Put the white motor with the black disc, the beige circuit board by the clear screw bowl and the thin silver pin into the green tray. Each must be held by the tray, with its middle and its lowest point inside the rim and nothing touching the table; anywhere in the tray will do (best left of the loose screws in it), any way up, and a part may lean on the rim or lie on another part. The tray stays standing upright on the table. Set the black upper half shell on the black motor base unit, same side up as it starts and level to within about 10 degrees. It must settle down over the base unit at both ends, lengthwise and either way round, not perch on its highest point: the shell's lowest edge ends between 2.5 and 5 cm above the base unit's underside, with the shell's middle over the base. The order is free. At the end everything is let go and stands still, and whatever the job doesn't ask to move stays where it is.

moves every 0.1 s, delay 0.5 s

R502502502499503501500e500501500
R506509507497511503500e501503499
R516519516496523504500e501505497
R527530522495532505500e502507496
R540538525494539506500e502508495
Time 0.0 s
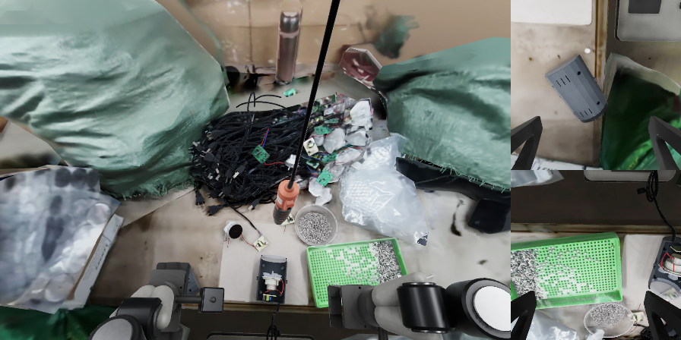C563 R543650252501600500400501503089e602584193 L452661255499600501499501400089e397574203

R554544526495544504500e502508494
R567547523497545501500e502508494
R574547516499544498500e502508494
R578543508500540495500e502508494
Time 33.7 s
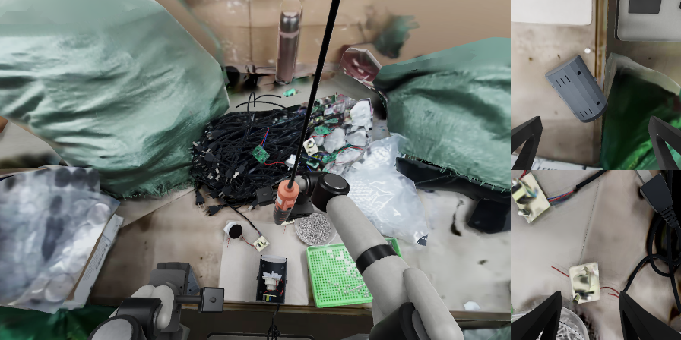C563 R515686313477596485483512598047e542595241 L452661255499600501499501400089e397574203

hold
hold
R500501499500499501500
R500503498500497501500
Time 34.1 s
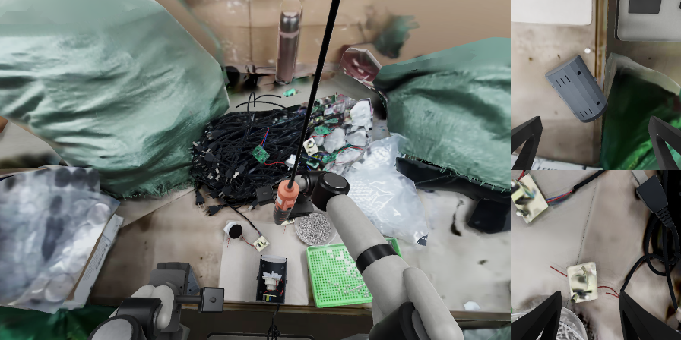C563 R514686313477596485483511598047e542595241 L452661255499600501499501400089e397574203

R500504497501496502500
R501505495500497502500
R502506495
R503505495500498501500
R500506495500496502500
R502506495500496502500
R502506495499497502500
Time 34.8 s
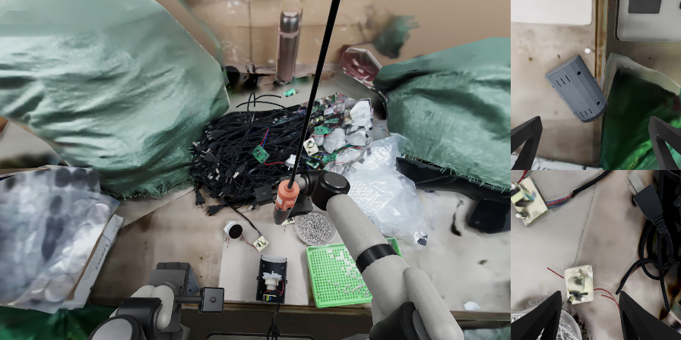C563 R513685314476596486479509597047e542595240 L452661255499600501499501400089e397574203

R501505496
R502506496
R501507495499499501500
R500507495
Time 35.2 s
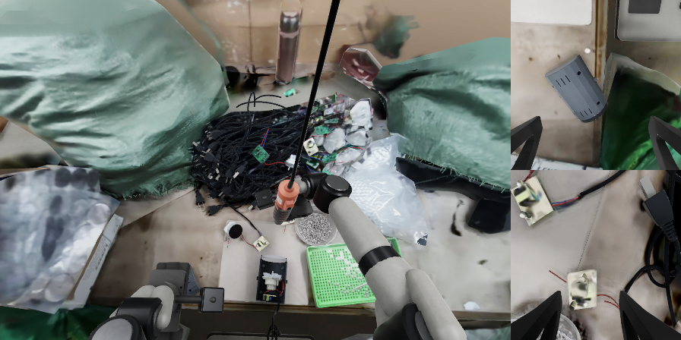C563 R513686313474596486475507597047e543596240 L452661255499600501499501400089e397574203

R500507495
R501505497
R500505498
R500506497
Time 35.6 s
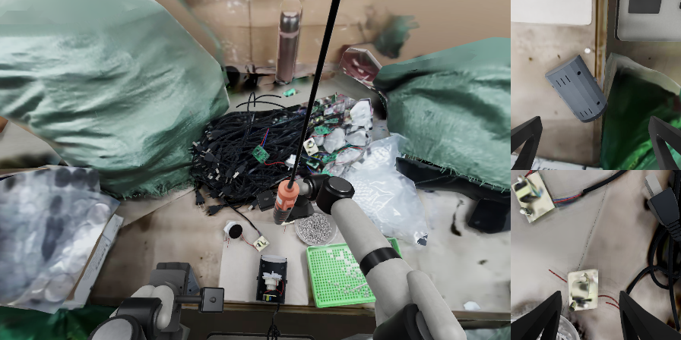C563 R513688312473595486474507596047e544597240 L452661255499600501499501400089e397574203

R499507497
R498508496
R499507496
R500507496
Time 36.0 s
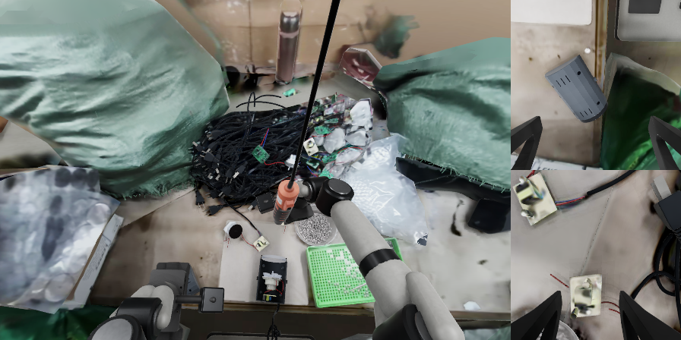C563 R513689311473595485473507596047e544598240 L452661255499600501499501400089e397574203

R500507496
R500509496
R500500500500500500500
R500500500
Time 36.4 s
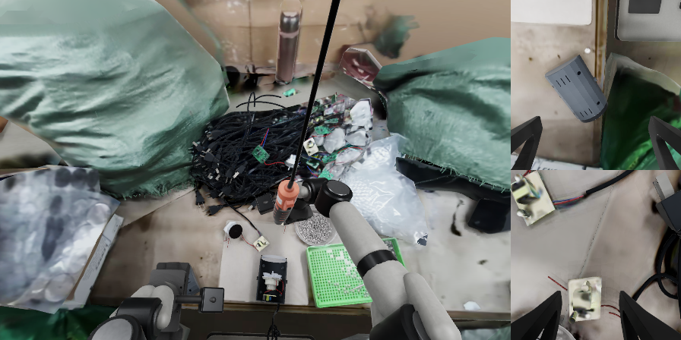C563 R513691311473595485473507596047e543599240 L452661255499600501499501400089e397574203

hold
hold
R500503497
R500504496
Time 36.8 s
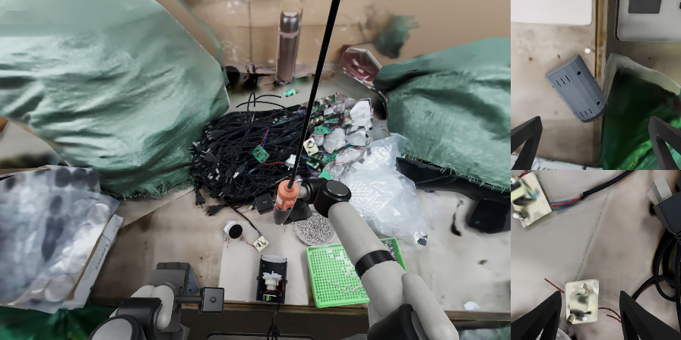C563 R512691312472595486473506596047e543599240 L452661255499600501499501400089e397574203

R500505496
R501506497
R501505498
R501506496
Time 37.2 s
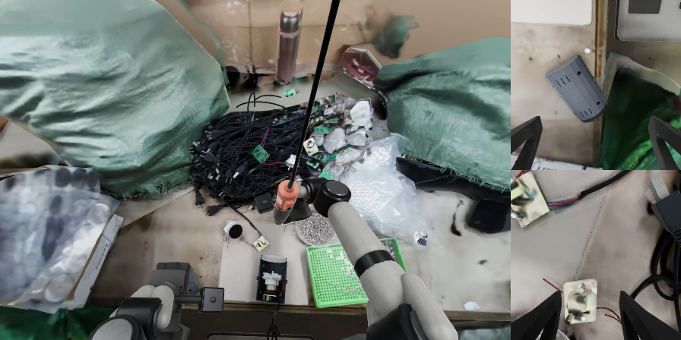C563 R512691312473595486474506596047e542599240 L452661255499600501499501400089e397574203

R502507495
R502508495
R501508495498499500500
R501507495
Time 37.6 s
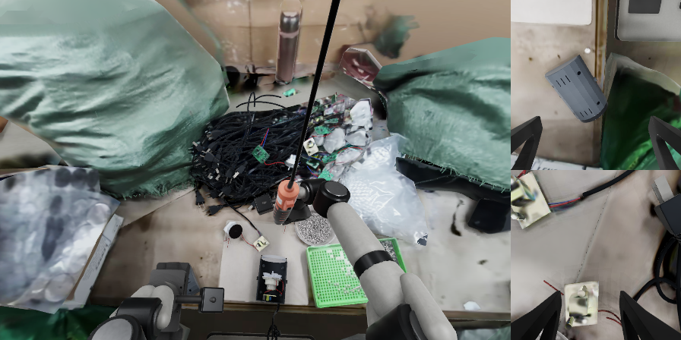C563 R512691312473595486473506596047e542599240 L452661255499600501499501400089e397574203

R503509493
R503510492
R503511492
R500500500500500500500
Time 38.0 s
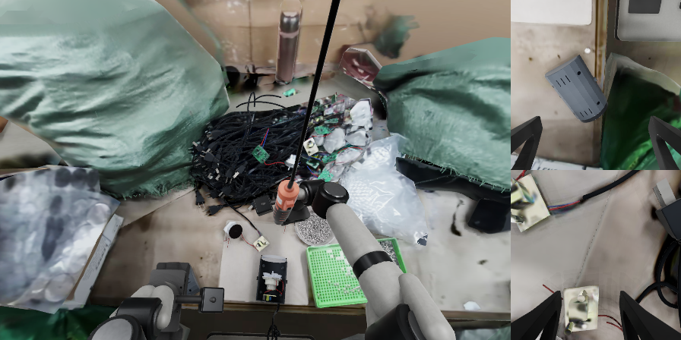C563 R511692312472595487472505596047e542600240 L452661255499600501499501400089e397574203

R500500500
hold
R502502499
R504502498498500497486
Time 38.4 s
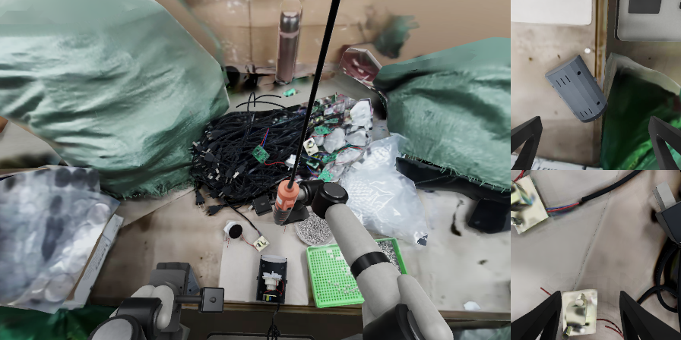C563 R510693311472595486472506596047e542601240 L452661255499600501499501400089e397574203

R505503497495500494486
R505503496495500495491
R501505493495499495500
R503505492494499493500
R503504494495500495500
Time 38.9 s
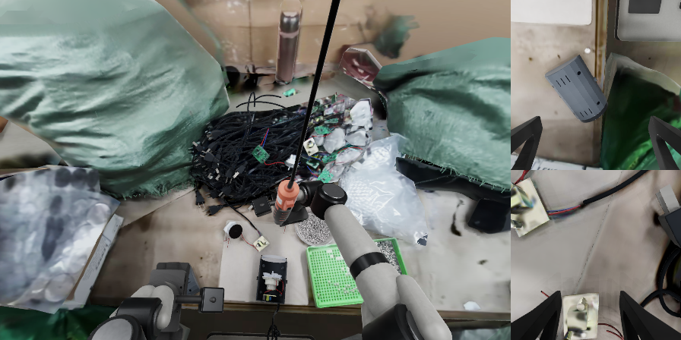C563 R511693311473595486472506596042e541601240 L452661255499600501499501400089e397574203

R501504495497500498500
R500503497
R501503497
R501502498
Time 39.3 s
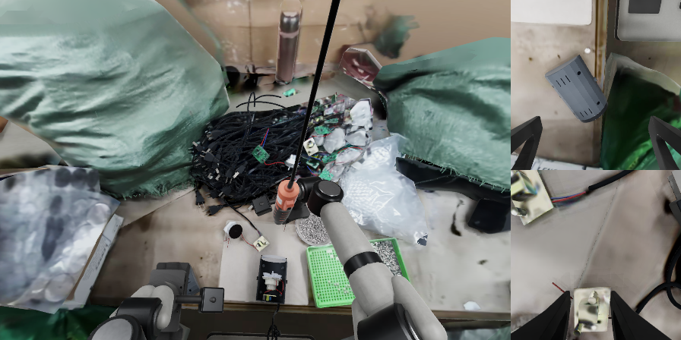C563 R513693311482596479472515595032e540603241 L452661255499600501499501400089e397574203

R501502498
R501502498
R501502498
hold
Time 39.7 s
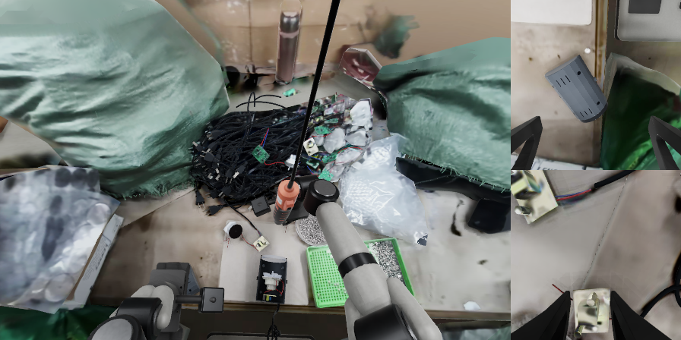C563 R513694310483596478471517594032e539604240 L452661255499600501499501400089e397574203

R501501499500500500495
R500501499500500500495
R499499501500500500491
R500499501500500500491
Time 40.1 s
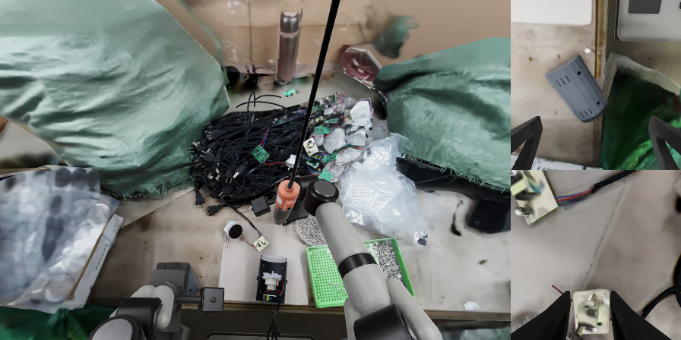C563 R513694310483596477472517594032e539604240 L452661255499600501499501400089e397574203

R501501500500500500495
R500500500500500500495
R500500500500500500495
R500500500500500500505
hold
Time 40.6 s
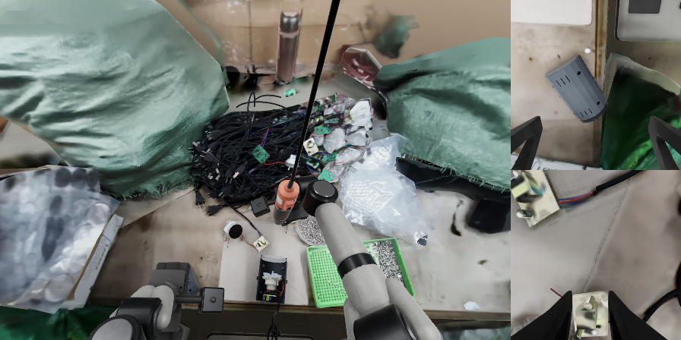C563 R513694309483596477472518594029e539605240 L452661255499600501499501400089e397574203

hold
R498498506
R497496511
R495498506
R489498504
R490494509
R491492507502499501500
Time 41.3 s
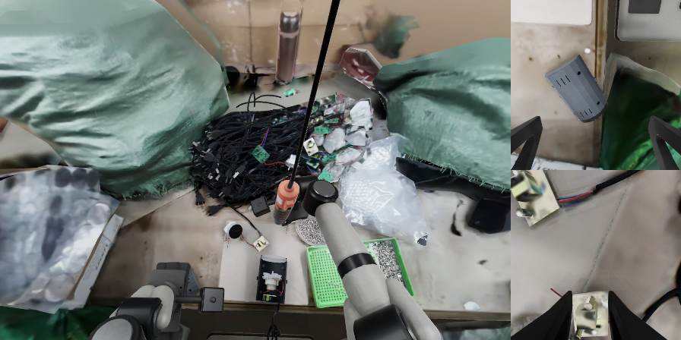C563 R513693311484596477473518595029e538606240 L452661255499600501499501400089e397574203

R488494503
R493497501e492499500
R498498501e494499500
R499498501e494499500
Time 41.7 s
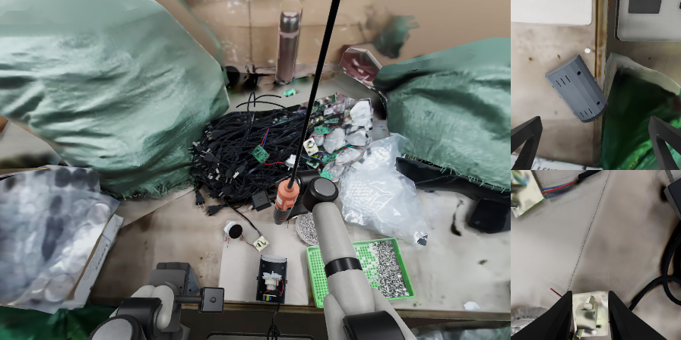C563 R514693314484596478474518595029e534612239 L452661255499600501499501400089e397574203

R498498501e494499500
R498498501e494499500
R498498501e494499500
Re494499500
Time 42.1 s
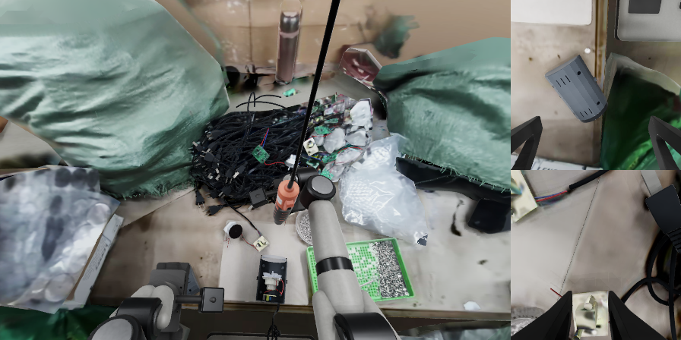C563 R512692315483596478473517595029e532612239 L452661255499600501499501400089e397574203

Re495499500
hold
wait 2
R501499500e501500500
R504495503501500500500e504499501
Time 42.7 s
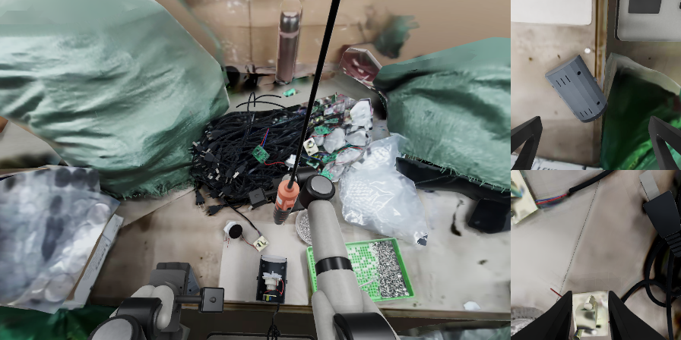C563 R511691315483596478473516595029e531612239 L452661255499600501499501400089e397574203

R508489508502499501500e509497501
R513483512504498501500e514495502
R518478514505498500500e520493502
R520476514505498500500e525492502
R521475510504497501500e527489502
R525476507503498500500e528487501
R527476505502498500500e527486500
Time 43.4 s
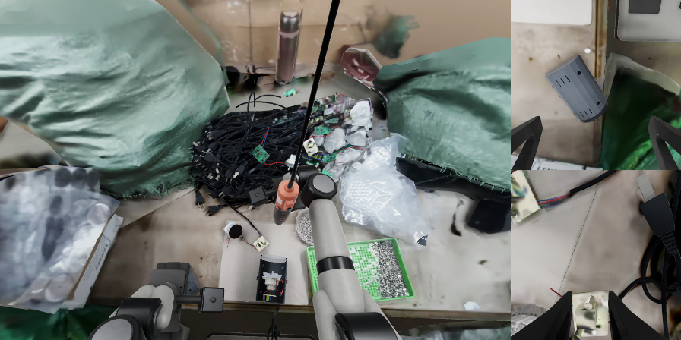C563 R512688317481596480471514595029e534611239 L452661255499600501499501400089e397574203

R525477501501497501500e526486499
R522480494499496501500e526485498
R521483490498496501500e526485497
R522485488497497501500e524486496
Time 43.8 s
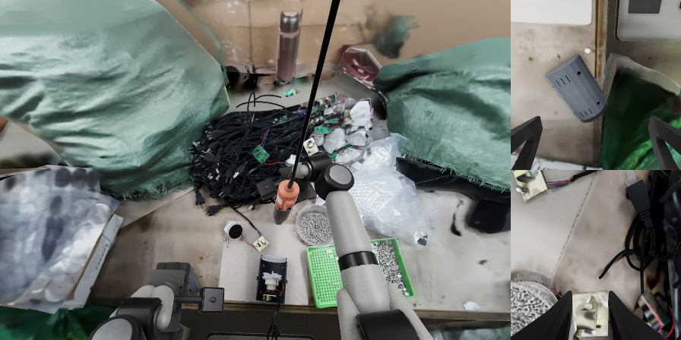C563 R517679320480597484464509593029e542608240 L452661255499600501499501400089e397574203

R522488486496498500500e522486495
R520491485495499500500e519487495
R516493487496499501500e516490495
R514494490497500501500e513492496
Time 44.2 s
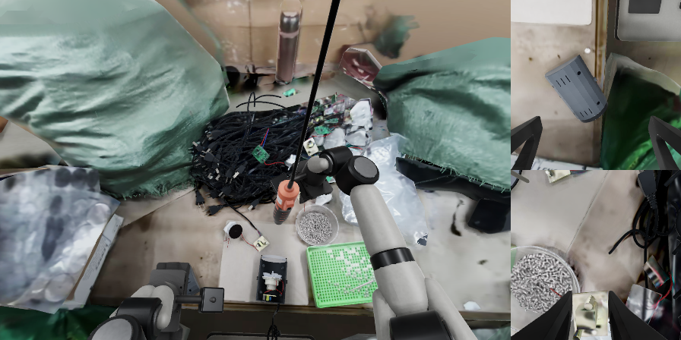C563 R524671318478596482459508591029e552603239 L452661255499600501499501400089e397574203

R509496494e508494497
R505498497e503497499
R502499499
hold
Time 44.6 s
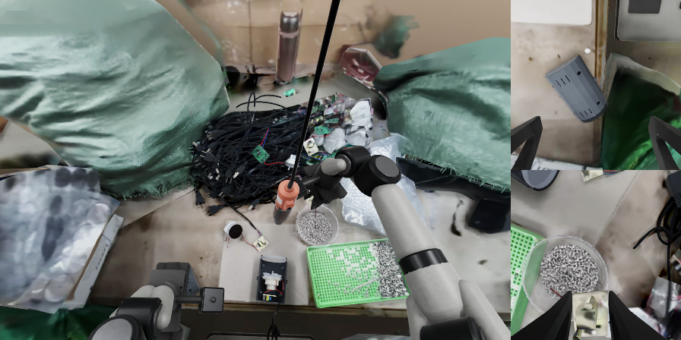C563 R530668312477594475456513589029e559599237 L452661255499600501499501400089e397574203

R502500501
R502500501
hold
hold
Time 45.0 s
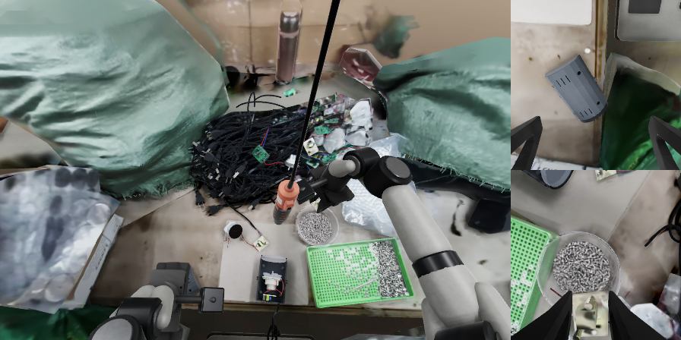C563 R532667310477594474455514588029e561597236 L452661255499600501499501400089e397574203

hold
R505502496500499499500
R509504491500497499500
R512505489500496499500
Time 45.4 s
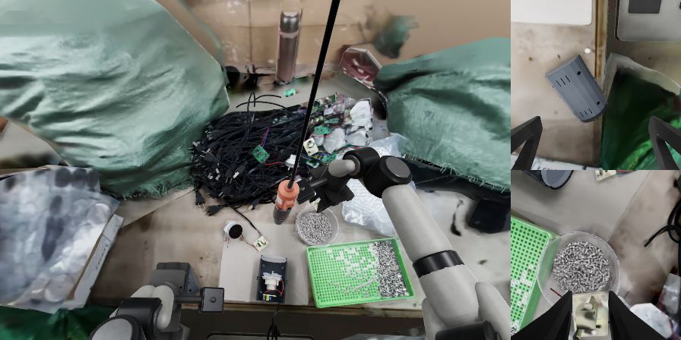C563 R532666310477594474455513589029e562597236 L452661255499600501499501400089e397574203

R511505490501496500500e508489496
R510507488500495500500e506487497
R512504490501496499500
R511499495502497499500
R510502491501496499500
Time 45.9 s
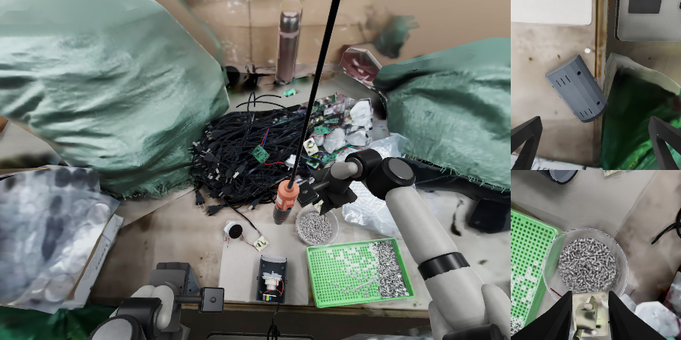C563 R535666308479594474453514587029e564596235 L452661255499600501499501400089e397574203

R508504489501495500500
R509505488501495500500e505490496
R511506488500495499500e504489497
R511503491501496499500
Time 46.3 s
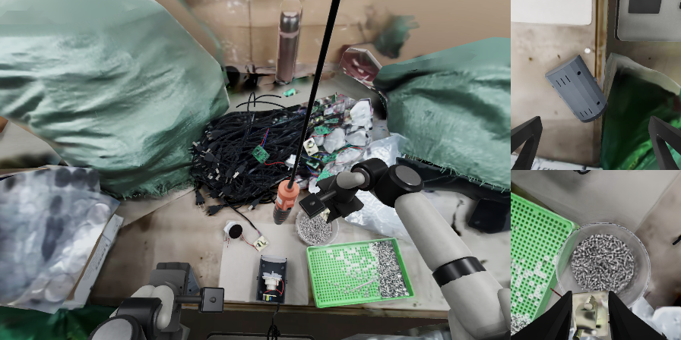C563 R539669303482594473449515585029e567593233 L452661255499600501499501400089e397574203

R510500493502496500500
R509503490501496499500
R506504488500496499500
R506503488500495500500e504492496
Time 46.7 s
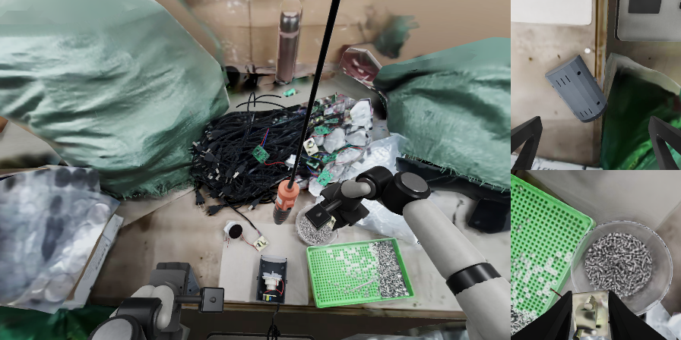C563 R542672298485595471443516580029e570591231 L452661255499600501499501400089e397574203

R507503488501495500500e504490496
R507502490501496499500
R509501489501496499500
R505502487501495500500
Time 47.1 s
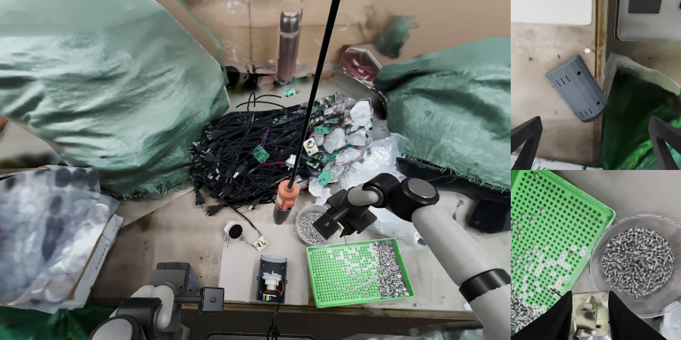C563 R546673295488595472440515578029e573589229 L452661255499600501499501400089e397574203

R506503488501495500500
R506504488500495499500
R506504487501495499500
R504505486501495499500
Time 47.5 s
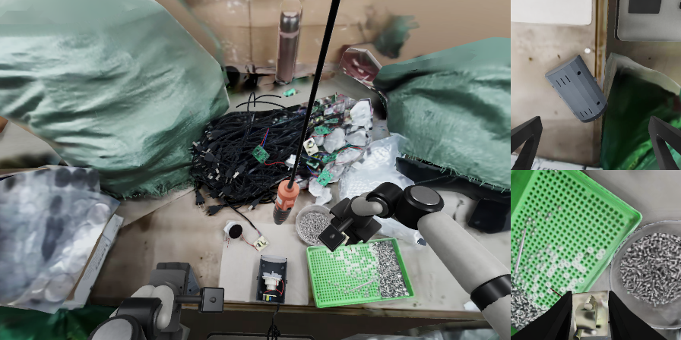C563 R548674290490595472435516575029e575587227 L452661255499600501499501400089e397574203

R505504486501495499500
R505504487501495499500
R504504487501494499500
R504504488500495499500
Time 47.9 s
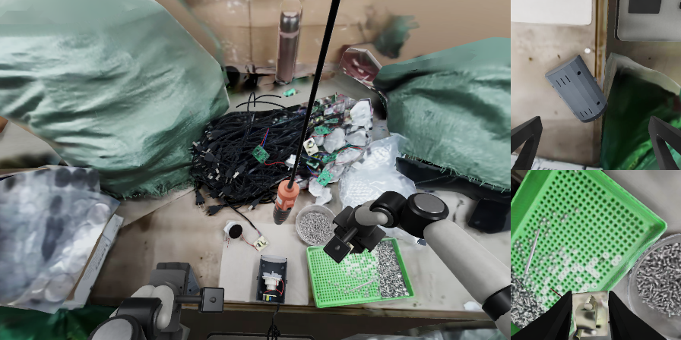C563 R550676285493596472431516571029e578585224 L452661255499600501499501400089e397574203

R503506490500496500500
R502509492
R501511492
R501511491500498500500
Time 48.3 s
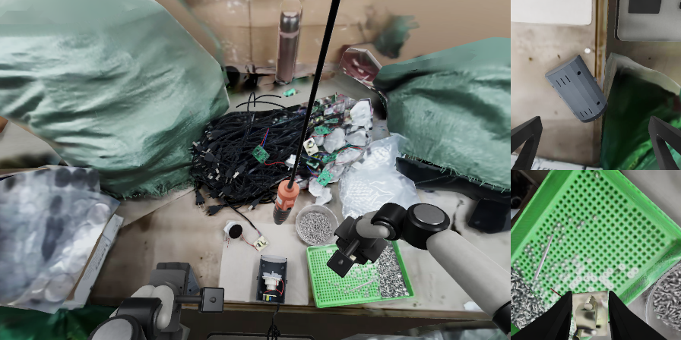C563 R552678279496596472427516566029e580584222 L452661255499600501499501400089e397574203

R501511491
R501510492
R500509494499499500500
R500506495
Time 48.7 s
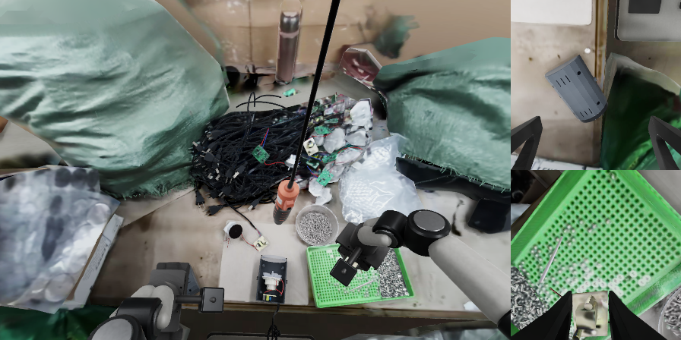C563 R553680277498596473425516564029e582584221 L452661255499600501499501400089e397574203

R499506496
R499507497
R499509497
R499509497
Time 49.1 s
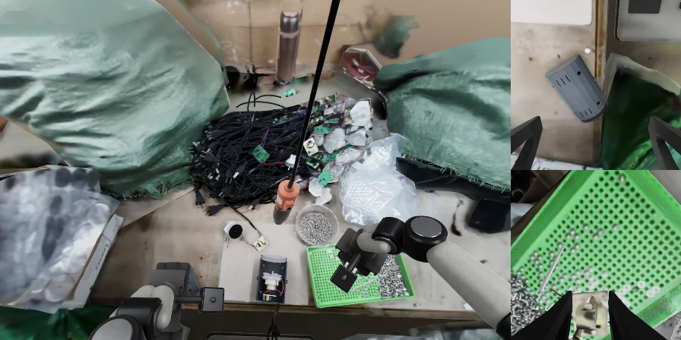C563 R553683275498596473424516563029e582584220 L452661255499600501499501400089e397574203

R499508498
R498507498
R498507498
R498507498
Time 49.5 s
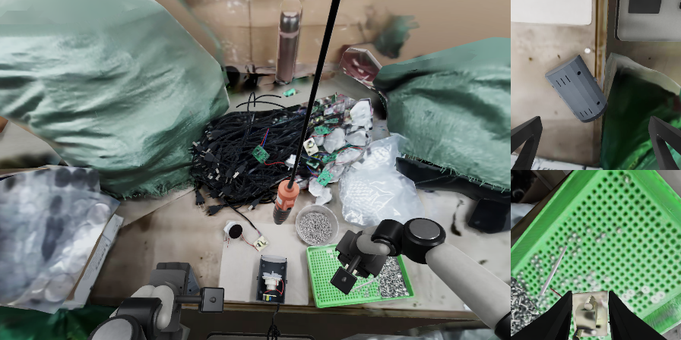C563 R554685274498596473424517563029e582585220 L452661255499600501499501400089e397574203

R498507499
R498507499
R498507498
R497506498
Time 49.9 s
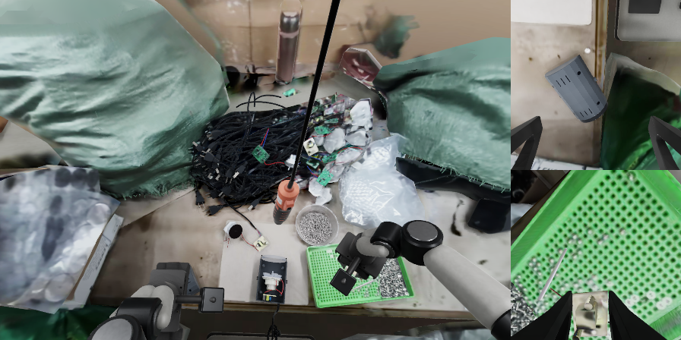C563 R554687273499596473424517563029e582586220 L452661255499600501499501400089e397574203

R497506499
R498506499
R498504499
R498502499
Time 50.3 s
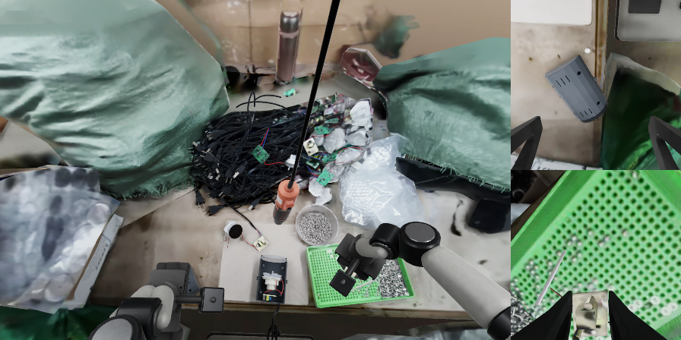C563 R554689273499596472424517563029e582588221 L452661255499600501499501400089e397574203

R497501499
R497502499
R498501500
R498501500
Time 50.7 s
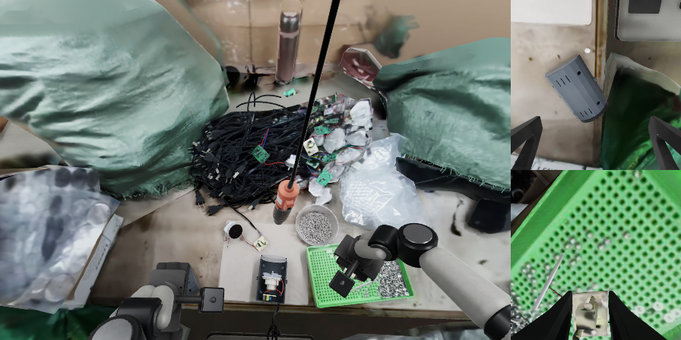C563 R554690273499596472424517563029e581588221 L452661255499600501499501400089e397574203

R498501500
hold
hold
hold
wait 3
